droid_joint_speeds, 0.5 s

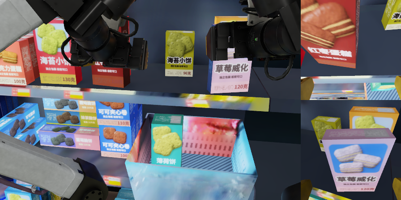R joints 78 41 66 -54 58 25, 171 -83 369, 92 27 -27, 29 -96 1, 94. L joints -53 41 73 -79 -42 -35, 166 173 329, 84 0 -54, 0 -100 -1, 94. Camera -406 -3 479, 91 16 -38, 17 -99 -1

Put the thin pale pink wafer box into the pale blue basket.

[-0.15, -0.02, 0.04, 0.07, -0.12, -0.11, 0.00, 0.00, 0.00, 0.00, 0.00, 0.00, 0.00, 0.00]
